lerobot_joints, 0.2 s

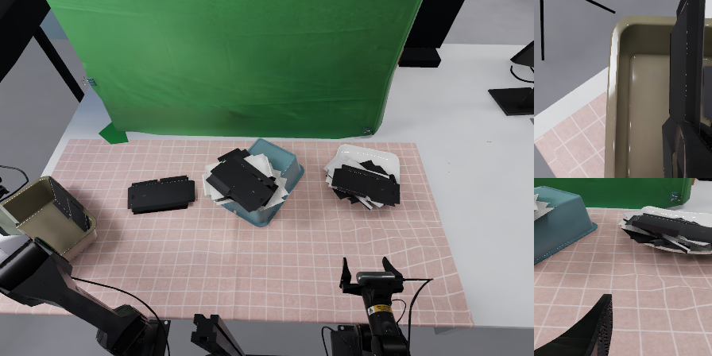R joints -1 -2 1 3 22 -4, 174 -294 147, 95 1 -30, 2 -100 4, 100. L joints 58 109 -107 -3 67 5, 256 696 223, 26 35 -90, 81 -59 0, 1. Camera -101 -39 941, 56 1 -83, 2 -100 0
{"right_j1.pos": -0.6, "right_j2.pos": -2.3, "right_j3.pos": 1.0, "right_j4.pos": 2.6, "right_j5.pos": 22.1, "right_j6.pos": -3.8, "right_grip.pos": 100, "left_j1.pos": 57.7, "left_j2.pos": 108.8, "left_j3.pos": -106.6, "left_j4.pos": -3.3, "left_j5.pos": 66.9, "left_j6.pos": 5.4, "left_grip.pos": 1}

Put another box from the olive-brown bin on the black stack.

{"right_j1.pos": -0.6, "right_j2.pos": -2.3, "right_j3.pos": 1.0, "right_j4.pos": 2.6, "right_j5.pos": 22.1, "right_j6.pos": -3.8, "right_grip.pos": 100, "left_j1.pos": 55.5, "left_j2.pos": 104.5, "left_j3.pos": -100.7, "left_j4.pos": -1.3, "left_j5.pos": 62.0, "left_j6.pos": 7.4, "left_grip.pos": 0}
